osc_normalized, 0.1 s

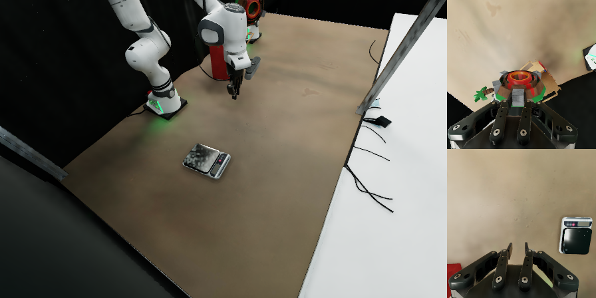R 420 -441 202, 0 0 -100, 14 -99 0, 35. L 251 9 501, -22 19 -96, -51 -86 -6, 31. Camera 811 -1087 771, -37 48 -80, 84 54 -6

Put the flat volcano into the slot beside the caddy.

[0.000, 0.000, 0.000, 0.000, 0.000, 0.000, 0.23, -0.083, -0.014, -0.026, 0.015, 0.006, 0.091, 1.00]
